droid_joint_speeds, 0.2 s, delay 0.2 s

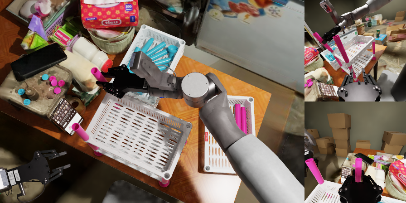R joints 77 0 -98 -53 74 -8 46, 406 280 293, -24 95 -20, 97 24 0, 19. L joints -34 121 118 -126 -13 -60 18, 174 281 228, 71 -65 -25, -70 -69 -18, 28. Camera 172 17 1018, 30 14 -94, 43 -90 0

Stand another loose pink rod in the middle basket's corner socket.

[-0.01, 0.00, 0.00, 0.01, -0.01, -0.01, 0.01, 1.00, 0.00, 0.00, 0.00, 0.00, 0.00, 0.00, 0.00, 0.61]
